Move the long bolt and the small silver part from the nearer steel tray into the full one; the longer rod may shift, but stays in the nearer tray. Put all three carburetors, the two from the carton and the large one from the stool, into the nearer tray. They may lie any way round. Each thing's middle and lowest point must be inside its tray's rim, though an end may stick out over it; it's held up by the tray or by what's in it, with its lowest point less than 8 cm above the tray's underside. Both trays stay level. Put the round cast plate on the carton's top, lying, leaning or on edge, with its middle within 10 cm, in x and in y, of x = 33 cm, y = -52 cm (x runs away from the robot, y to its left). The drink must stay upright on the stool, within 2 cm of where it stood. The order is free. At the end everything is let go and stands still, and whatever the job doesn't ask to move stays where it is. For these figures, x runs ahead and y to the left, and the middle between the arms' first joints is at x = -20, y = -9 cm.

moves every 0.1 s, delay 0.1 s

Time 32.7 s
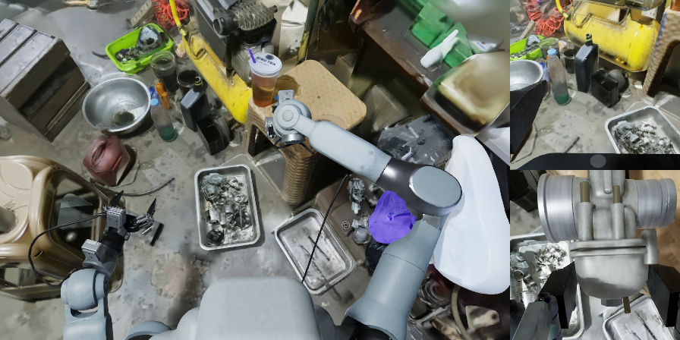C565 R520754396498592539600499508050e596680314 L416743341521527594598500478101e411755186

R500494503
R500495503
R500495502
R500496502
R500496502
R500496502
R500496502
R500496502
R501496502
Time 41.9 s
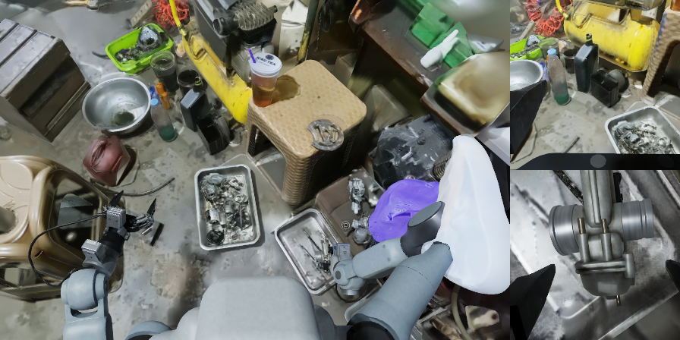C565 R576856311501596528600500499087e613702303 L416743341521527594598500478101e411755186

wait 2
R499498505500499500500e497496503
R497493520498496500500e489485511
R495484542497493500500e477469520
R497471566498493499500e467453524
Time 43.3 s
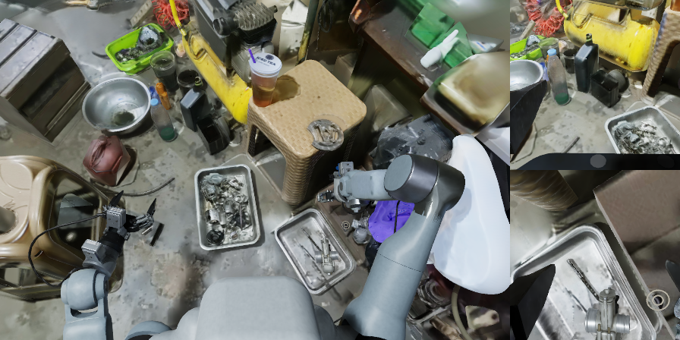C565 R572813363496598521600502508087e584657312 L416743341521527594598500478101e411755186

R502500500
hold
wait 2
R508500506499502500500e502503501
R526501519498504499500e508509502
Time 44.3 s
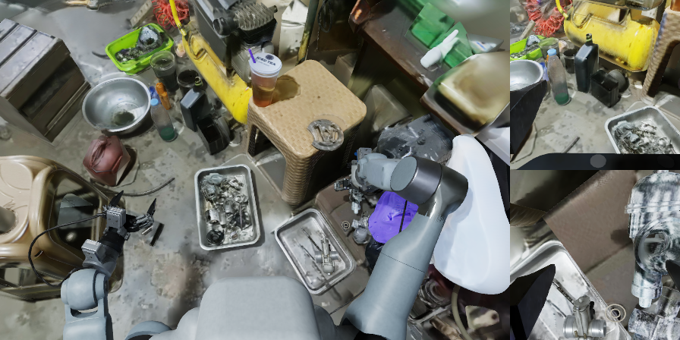C565 R595813374500599513600501496087e589662313 L416743341521527594598500478101e411755186

R521498512e505507500
R506500504
hold
hold
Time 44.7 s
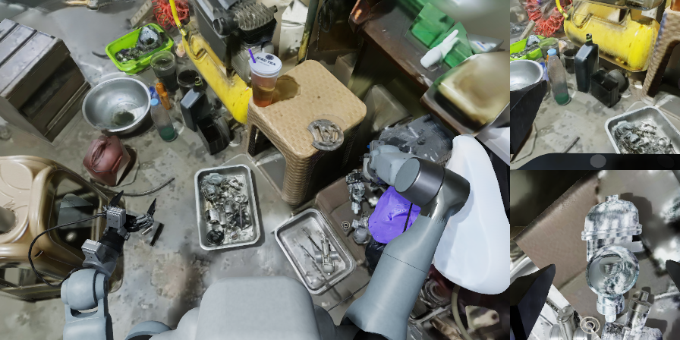C565 R600812377501599513600500494087e591666313 L416743341521527594598500478101e411755186

hold
R502505503
R503510507
R502508505
R502508505e511512499
R501510507e512515499
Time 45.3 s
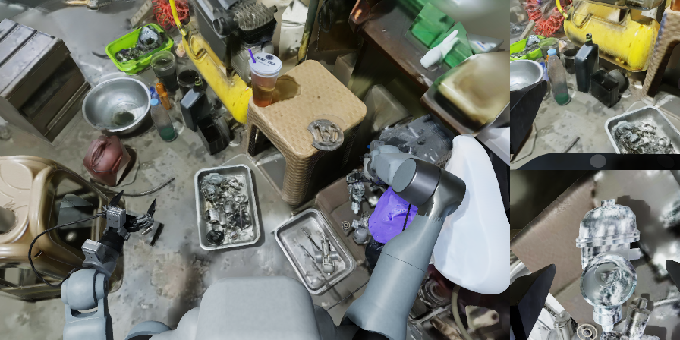C565 R601815379501599513600499495087e592669314 L416743341521527594598500478101e411755186

R500508505
R500509503
R501511503
R500509502
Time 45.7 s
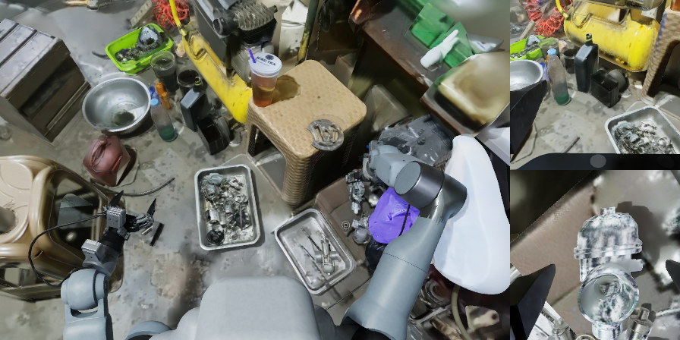C565 R602820380501599513600500494087e594673314 L416743341521527594598500478101e411755186

R499509502e507511499
R498512504e508514499
R499510501
R500509501
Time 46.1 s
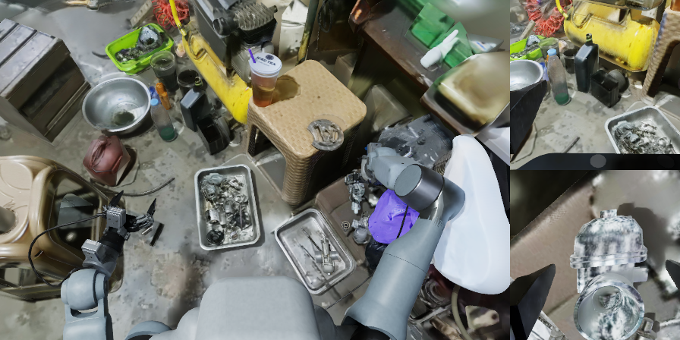C565 R601824381501599513600500494087e596678314 L416743341521527594598500478101e411755186

R501509503
R500509502
R499509502
R498509503e504510500
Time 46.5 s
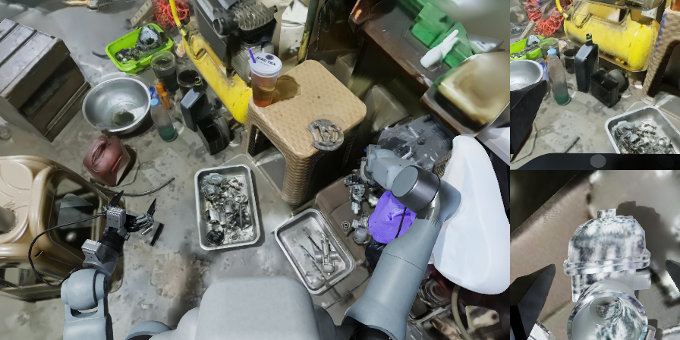C565 R602827381501599513600500494087e596681315 L416743341521527594598500478101e411755186

R498508502e505510499
R499504501500500500460
R500501501500500500460
R501500501500500500460
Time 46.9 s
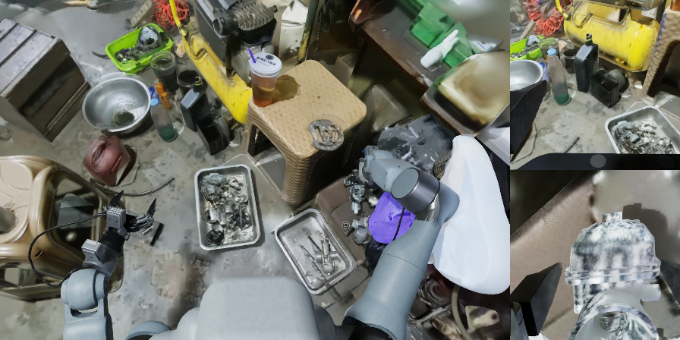C565 R601829382501599513600500494062e596684315 L416743341521527594598500478101e411755186

R501500500500500500460
R500500500500500500460
R500500500500500500460
R500494500
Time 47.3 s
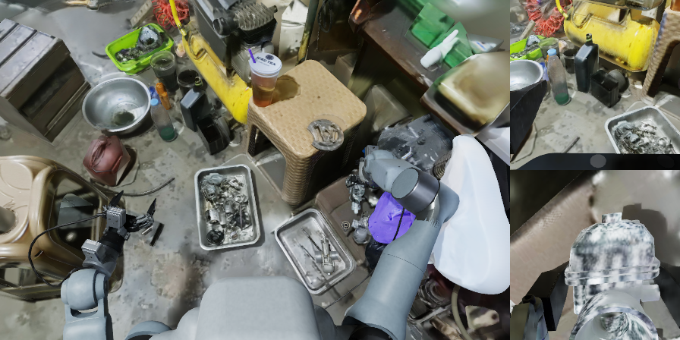C565 R601829382501599513600500494062e597683315 L416743341521527594598500478101e411755186

R500489500
R500484501
R499483502
R498484500
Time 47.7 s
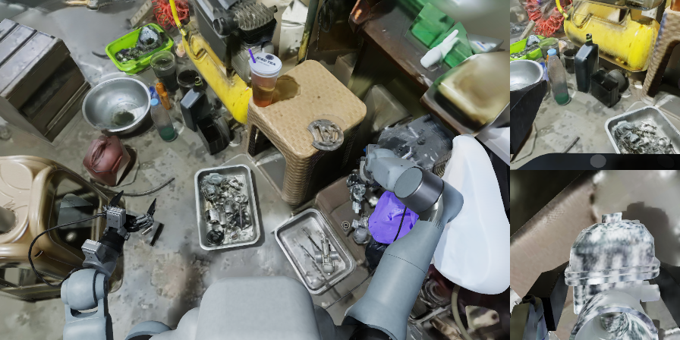C565 R601825381501599513600500494062e597680314 L416743341521527594598500478101e411755186

R497485499
R498490500
R499495501
R500498501
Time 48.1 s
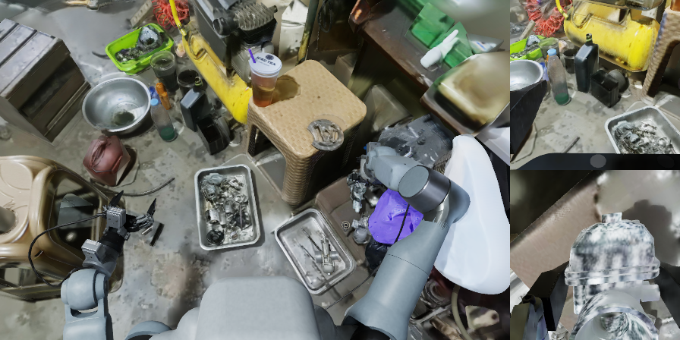C565 R600822380501599513600500495062e598677313 L416743341521527594598500478101e411755186

R500498501
R500497502
R500497502
R500497502
R500498502
R500498502
R500498502
R500498502
R500498502
R500498502
R500498502
R500499501
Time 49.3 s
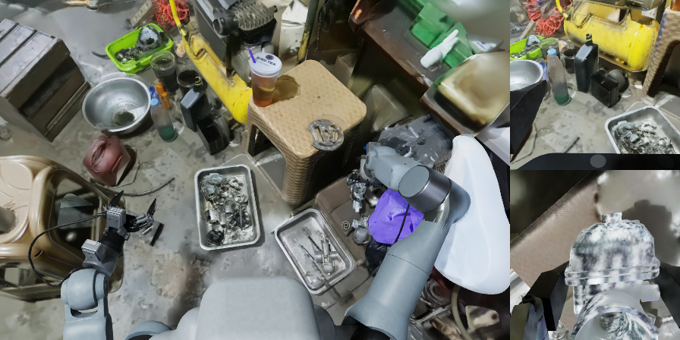C565 R600821380501599513600500494062e598676313 L416743341521527594598500478101e411755186

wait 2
R493501497500498500490e500498500
R475503487501493499490e498493499
R450505475501488500490e496488499
R430504463500483501490e493486500
R425500459501482502490e493485499
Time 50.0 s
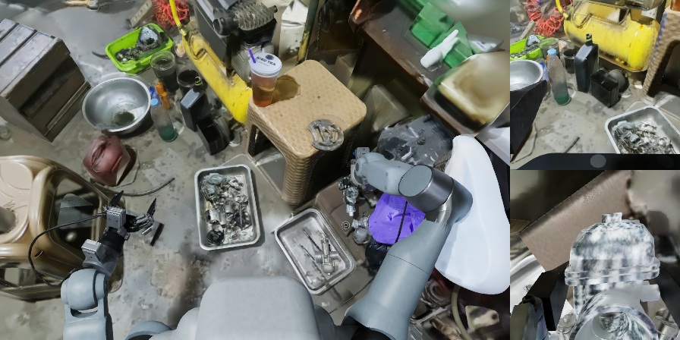C565 R585822374501599516600498509062e597673312 L416743341521527594598500478101e411755186

R434496462502484502490e494486499
R456496472501489502490e496491499
R479498486500495501490e498496500
R495499497
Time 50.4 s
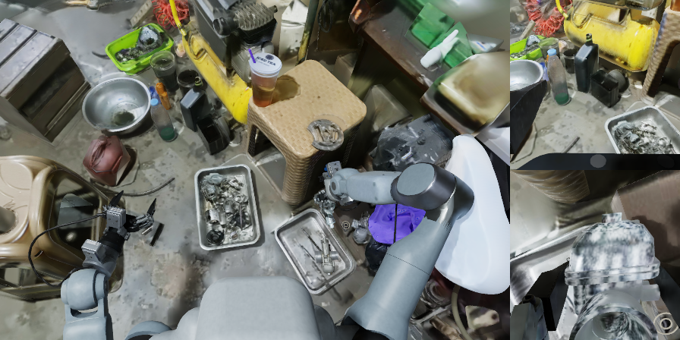C565 R567821363496598517597500524062e595669312 L416743341521527594598500478101e411755186

R498499501
R498500501
R498500500
R498500500
R498500500
R498500500
R498500500
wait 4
R495512490e500508503
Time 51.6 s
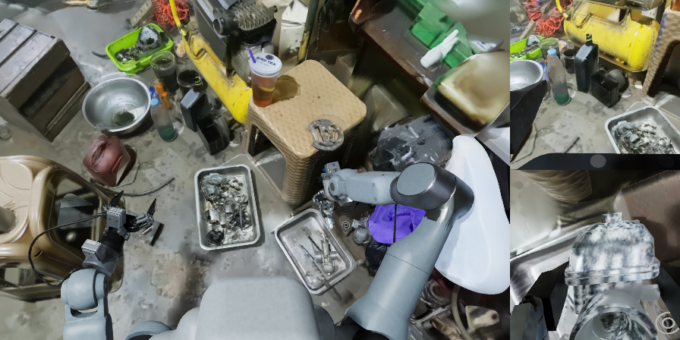C565 R566821364496598518597499525062e595671313 L416743341521527594598500478101e411755186

R484539464499499499490e498527509
R471566427497498499490e496549513
R463575400494498500490e495562513
R464562398493500501490e495560508
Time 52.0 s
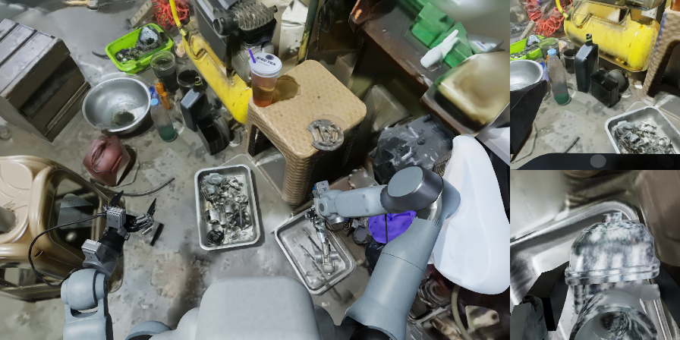C565 R556842343498598518596498526062e594683315 L416743341521527594598500478101e411755186

R475538427495501502490e497541503
R488515465e499518500
R499503492
hold
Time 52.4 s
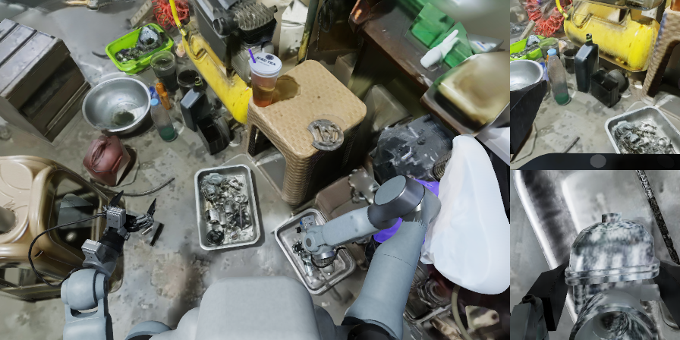C565 R549851325496599514597501526062e593695317 L416743341521527594598500478101e411755186

hold
hold
R501505500500496499490
R501510499500492499490
R501514497499490500490
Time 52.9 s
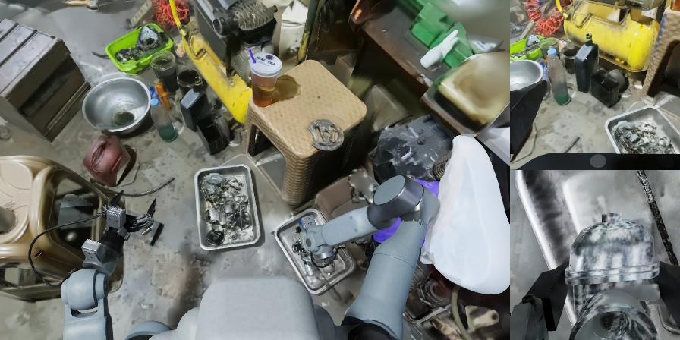C565 R549853325495599514595500531062e592696318 L416743341521527594598500478101e411755186

R502515497499490500490
R503514499500491499490
R502514498500491499490e482506506
R501514498499493499490e482506506
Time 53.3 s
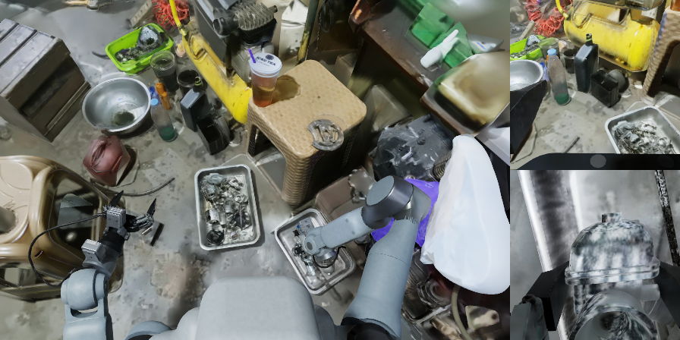C565 R549858324493599512590501544062e588699319 L416743341521527594598500478101e411755186

R502514499500494499490
R503513500500497499490
R502512498
R501507499500500500515
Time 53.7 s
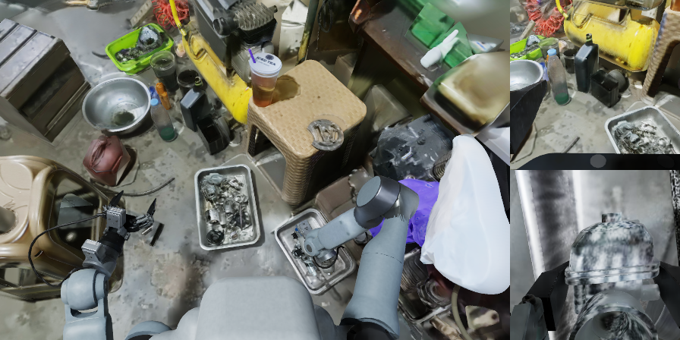C565 R549863324494599512587500549062e584702320 L416743341521527594598500478101e411755186

R500503500500500500515
R500501500500500500513e495499501
R501501500500500500505
R502501499
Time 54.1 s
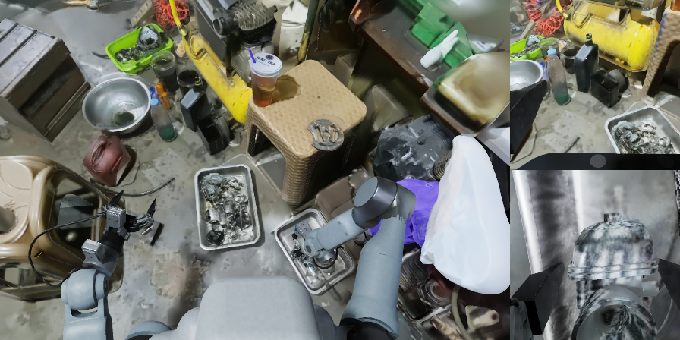C565 R549863324493599512587500549075e583703321 L416743341521527594598500478101e411755186

R502501499
hold
R501495499
R502489499
R502485499499497500500
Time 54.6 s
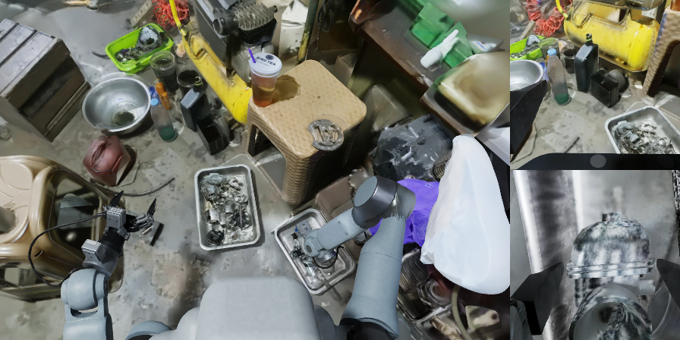C565 R548861324493599512587500549075e583701321 L416743341521527594598500478101e411755186

R503485498499495500500
R502485498499491501507
R502486497498487501507
R503486498498484501510
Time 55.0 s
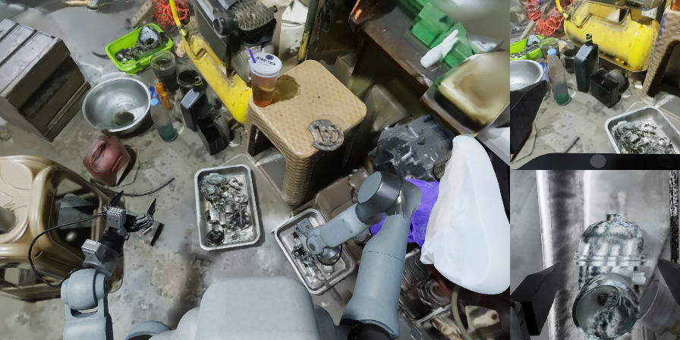C565 R549855324490599510580502560081e582694321 L416743341521527594598500478101e411755186

R502485499498482501507
R503485499498482501509
R503486500498482501507
R504486499498483501510
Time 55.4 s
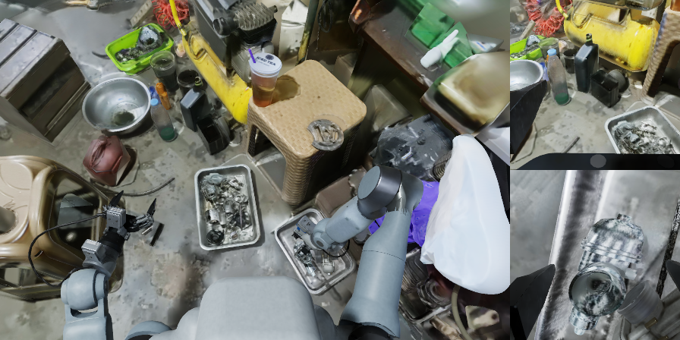C565 R549849323486599504561506579091e580686322 L416743341521527594598500478101e411755186

R503485500498483501507
R503487500498484501508e502487498
R502488500498486500505e505489497
R502494501499493500500
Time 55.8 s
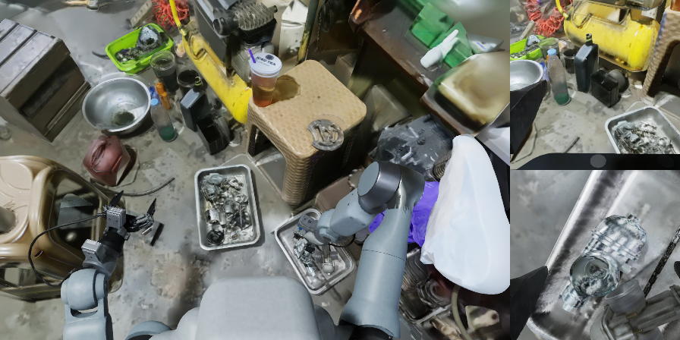C565 R550844322484599496540510591100e579681322 L416743341521527594598500478101e411755186

R500498503
hold
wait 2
R501500502e501500500
R501499505502497501500e500499500
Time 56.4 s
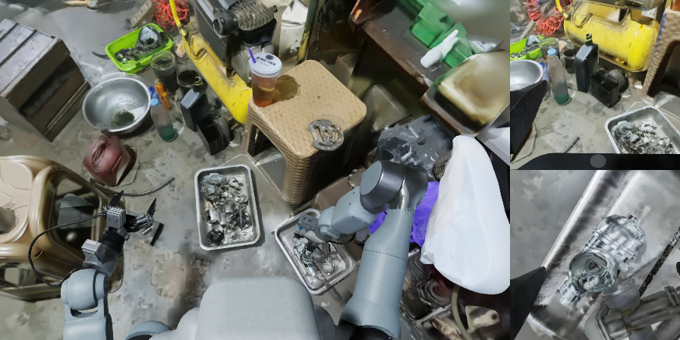C565 R550843323484599496538510592100e579680321 L416743341521527594598500478101e411755186

R500498511504493502500e498498500
R501497516504489501500e496497500
R501496520505486502500e494496501
R501495523506483502500e493495501
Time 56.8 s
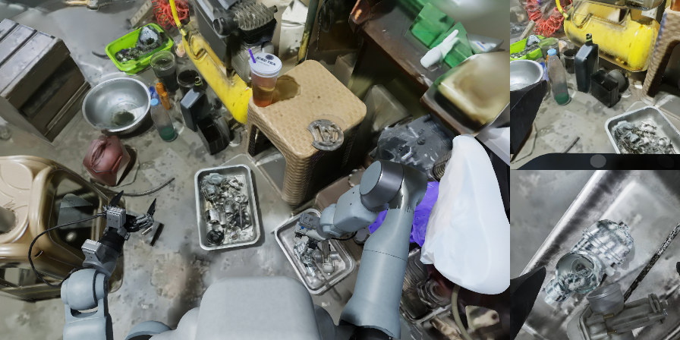C565 R550842329481598500523505597100e578679321 L416743341521527594598500478101e411755186

R504494522506480501500e493494501
R503492522506478502500e492493501
R506491520505476501500e491493501
R511490517504474500500e491492500
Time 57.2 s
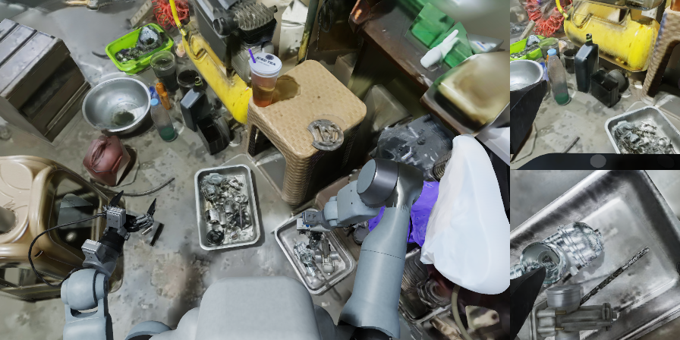C565 R551840336478598500490497599100e576677322 L416743341521527594598500478101e411755186

R515489514503472499500e490492500
R521489512501471497500e490492500
R525489510500472495500e490493500
R531488510499472494500e490492500
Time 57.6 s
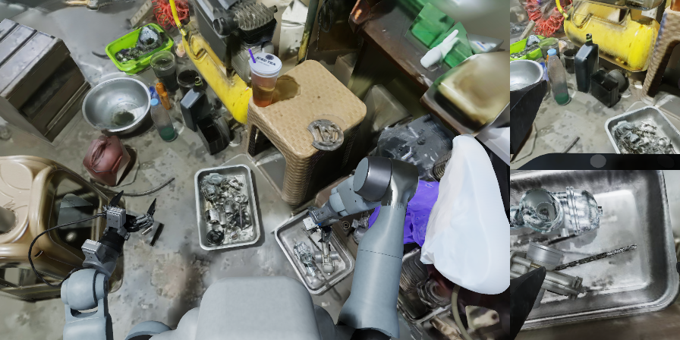C565 R559835339483598493449498586100e572674322 L416743341521527594598500478101e411755186

R536486508497472493500e490492500
R541484509497474491500e490492499
R543482510497476490500e491492499
R543481510496478489500e492493499
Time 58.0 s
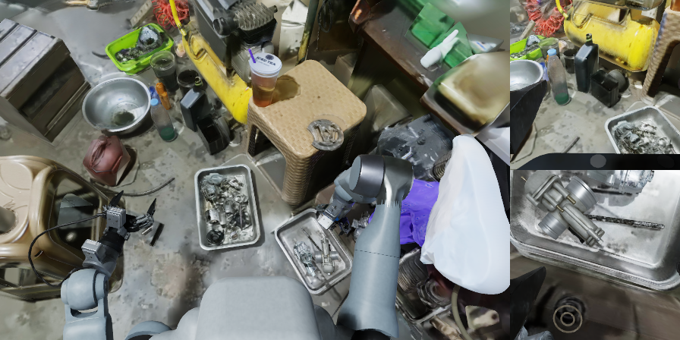C565 R576829340499598482420510559100e568671322 L416743341521527594598500478101e411755186

R543480512496480489500e492494499
R539480512496482490500e492495499
R535481512496485491500e494496499
R529483511497489492500e495497499
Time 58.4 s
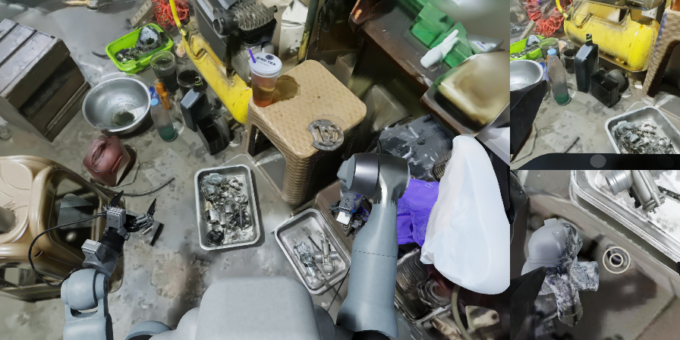C565 R593821343519595477410526534100e566669322 L416743341521527594598500478101e411755186

R521487509499492494500e496497499
R512492506499495496500e497498500
R503497502e498499500
R500499502
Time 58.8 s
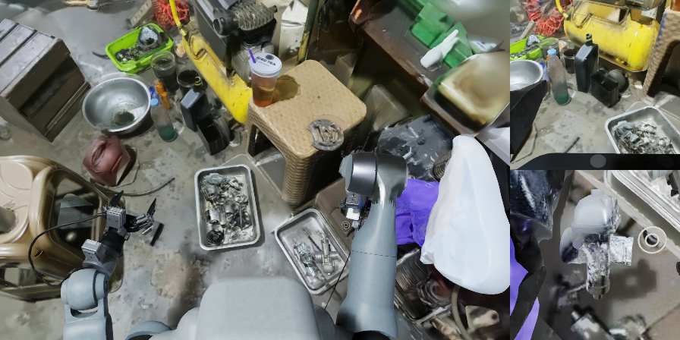C565 R599818346527594477409533526100e565668322 L416743341521527594598500478101e411755186

hold
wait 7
R503505499
R506509498500501500500
R507511497e526508499
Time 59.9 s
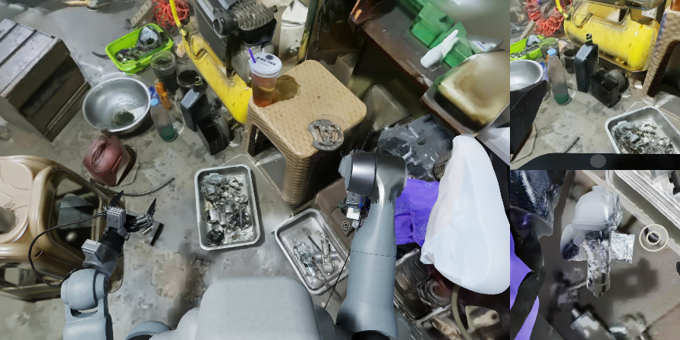C565 R600819345527593477409533526100e567669322 L416743341521527594598500478101e411755186

R508511498e533508498
R504512498501502502500
R503512498
R506512497
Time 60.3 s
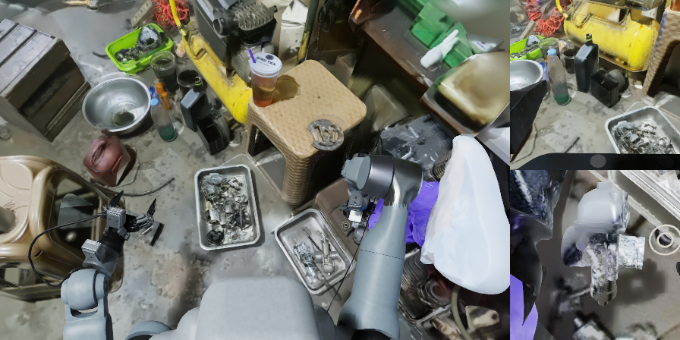C565 R603823344526594477409532527100e575673321 L416743341521527594598500478101e411755186

R505512497e517511499
R505513497e519512498
R502513497
R502513497
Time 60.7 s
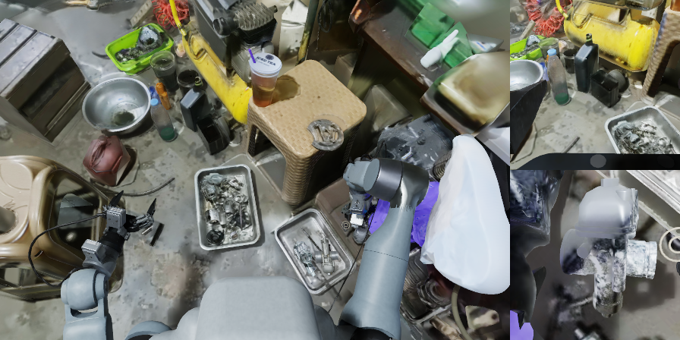C565 R605828343526594477409532527100e579677321 L416743341521527594598500478101e411755186

R504513497
R504512497
R503511497e511510499
R502506498500501500460e510506498
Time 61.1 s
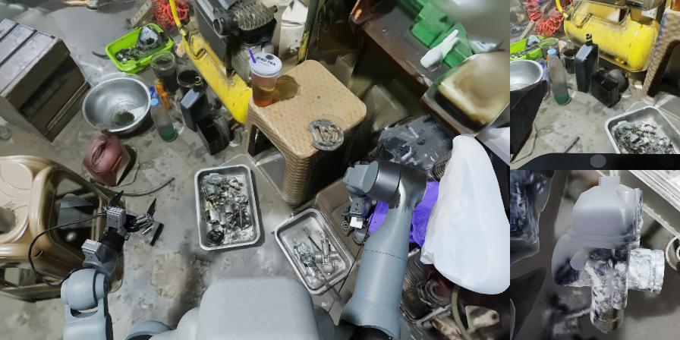C565 R606833342527594477409533527100e580680321 L416743341521527594598500478101e411755186

R500503499500501500460
R500501501500501500460
R499501500500501501460
R499501500500500501460
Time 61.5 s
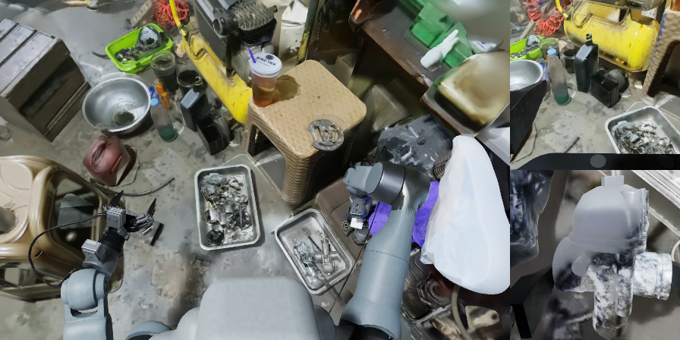C565 R606833342527593476410533528084e582682321 L416743341521527594598500478101e411755186

R499501500501500501460
R498496500
R497490500501502500490
R496487501500506500490
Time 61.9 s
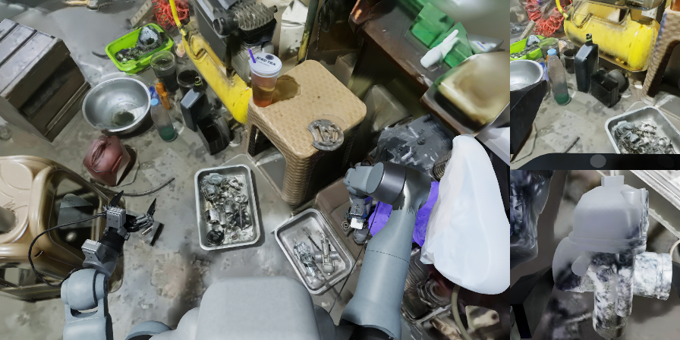C565 R605832342526594477410532529084e582680320 L416743341521527594598500478101e411755186

R496486502500508500490
R495488503501512501490
R493488504501515501490e512494495
R495490504501514501490
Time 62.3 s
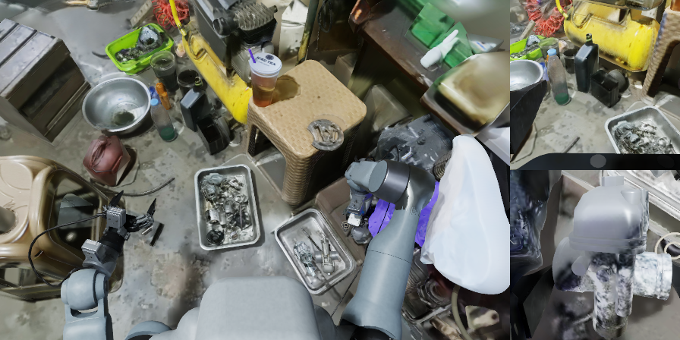C565 R603828341521594472416532543084e583678320 L416743341521527594598500478101e411755186

R493492505502512501490
R497494504501507500490
R500497503
R502498502
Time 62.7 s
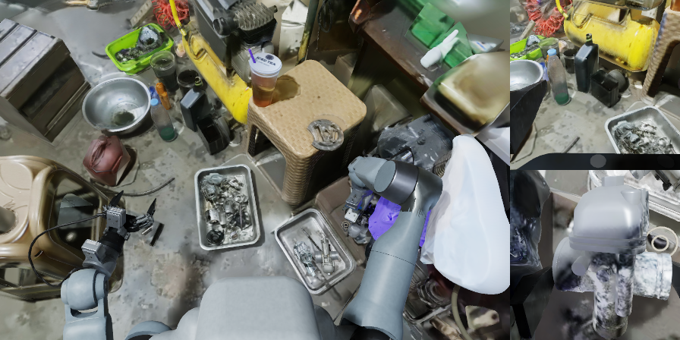C565 R601826342517594471420531552084e585677319 L416743341521527594598500478101e411755186

hold
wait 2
R481501503501501500490e492499502
R437505505502503501490e472500508
R399508499501503502490e455502512
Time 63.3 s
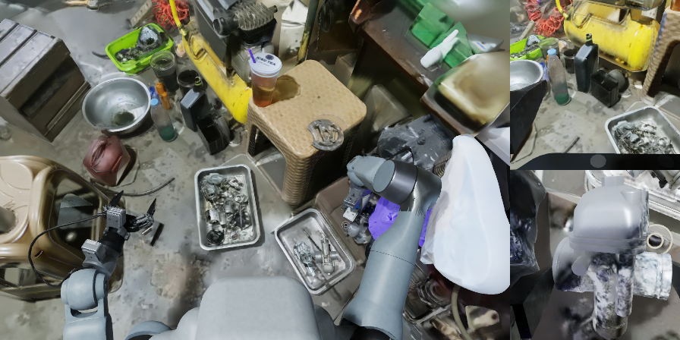C565 R592826344517595472423530556084e581677320 L416743341521527594598500478101e411755186

R412507490499501502490e461503509
R461503490e483502504
R496501496
R502500499
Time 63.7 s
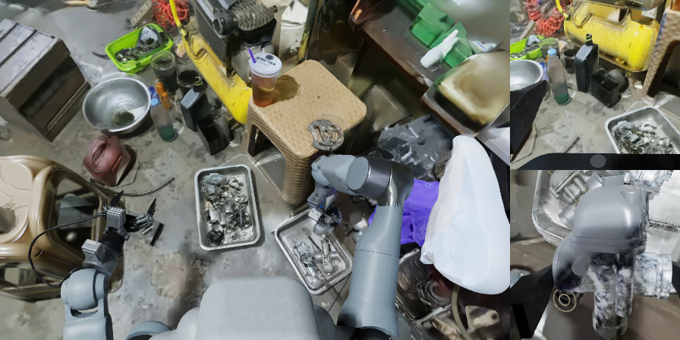C565 R569828343515595472423529556084e572679323 L416743341521527594598500478101e411755186

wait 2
R495508502501505501490e503508501
R481528506503516503490e509527502
R469551508504530504490e516551502
R469563506503540504490e520566498
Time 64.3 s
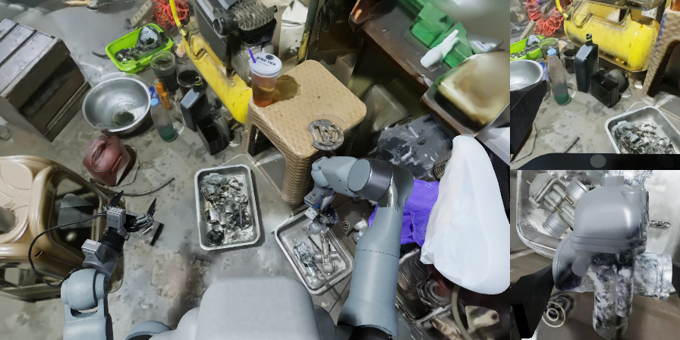C565 R562838345506596473438524574084e575688323 L416743341521527594598500478101e411755186

R481563501500544502490e522567493
R494553496498539500490e519558489
R501535495498526499490e513538491
R501514498499510500490e506516495
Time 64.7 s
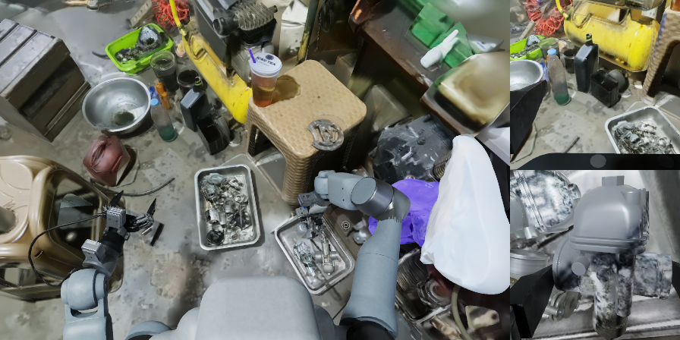C565 R558859344491596473484525595084e581708320 L416743341521527594598500478101e411755186

R498502502
R498500503
hold
hold
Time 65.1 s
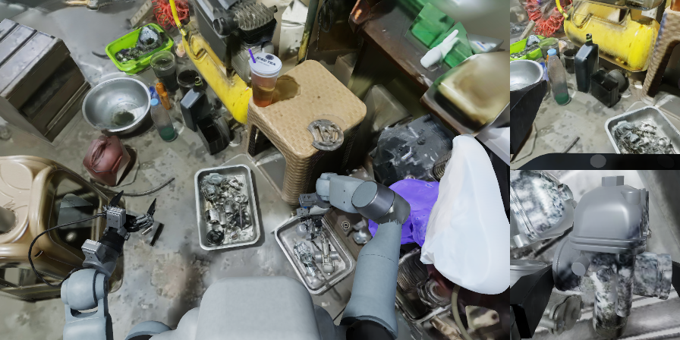C565 R558860344490596473485525596084e583711319 L416743341521527594598500478101e411755186

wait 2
R499504500501505500490
R500508500501510500490
R501511498500509500490
R501512498500507500490
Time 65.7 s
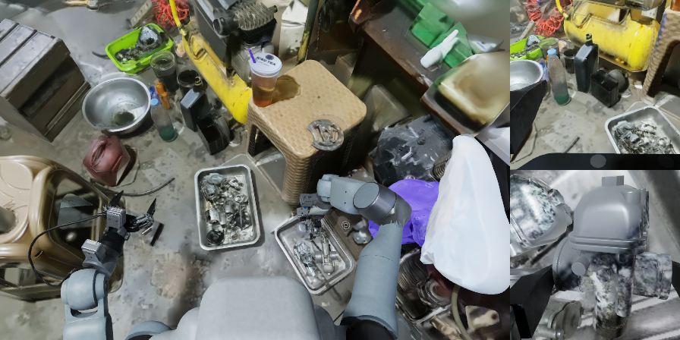C565 R558862344488596475495525597084e583713319 L416743341521527594598500478101e411755186

R500511500501504500490e493506501
R501510500e489505502
R502506500500499499516
R502502501500500500516
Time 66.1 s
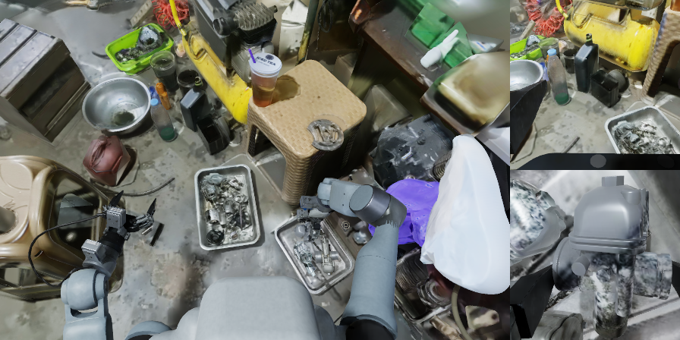C565 R557866344486596476498524597084e582715319 L416743341521527594598500478101e411755186

R502501501500500500513
R501501499500500500505
R501502498
R501502498
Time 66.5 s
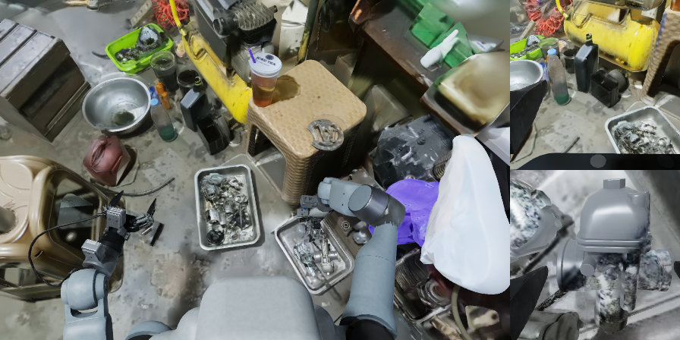C565 R558866345486596476498524597098e581715319 L416743341521527594598500478101e411755186

R501501498
R501495498
R502489499
R502492500
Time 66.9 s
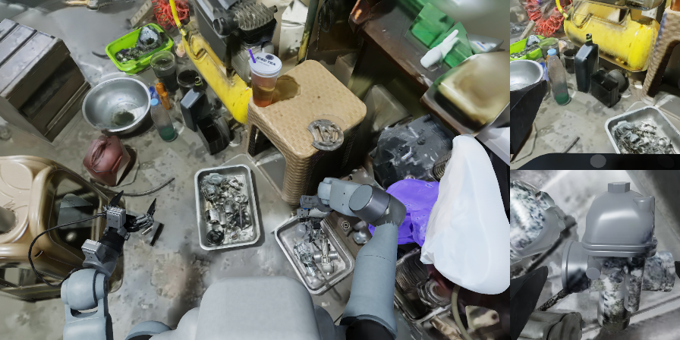C565 R557864344486596476498524597098e582714319 L416743341521527594598500478101e411755186

R502492500503500499500
R502489499505500499500
R502485499509500500486e509468503
R501485498513500500486e511465501
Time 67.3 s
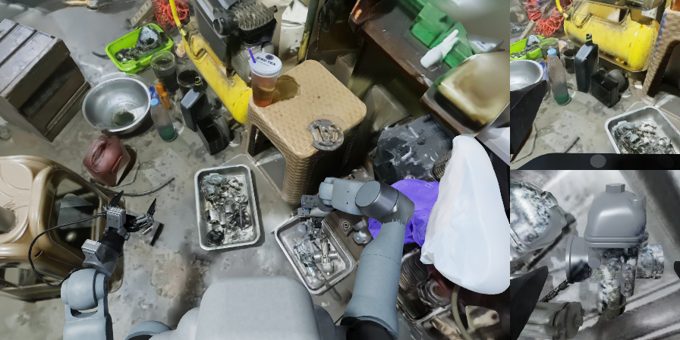C565 R558860347487598485499514599095e586706319 L416743341521527594598500478101e411755186

R503485493515499499477
R502485492517499500484
R499490490509499501490
R499491490508500500484
